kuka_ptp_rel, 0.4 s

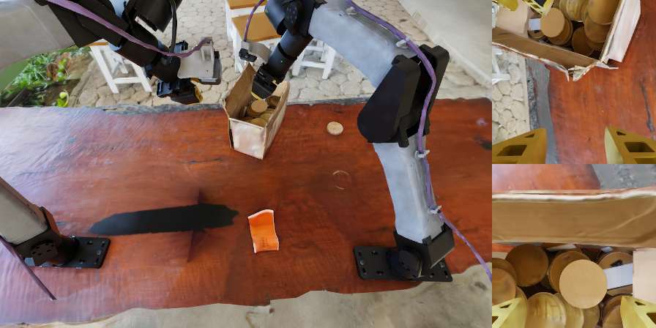R joints 32 137 142 -73 -19 -35, 429 -71 161, 13 46 -88, 94 -33 -3, 58. L joints -46 103 104 -57 0 51, 318 73 241, 39 -41 -82, -90 2 -44, 34. Camera -91 -58 552, 55 4 -84, 4 -100 -2

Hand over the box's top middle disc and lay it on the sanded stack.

R: PTP_REL {A1 0.02, A2 -1.96, A3 -9.09, A4 6.61, A5 -0.05, A6 0.14}
R: GRIP(57.8)
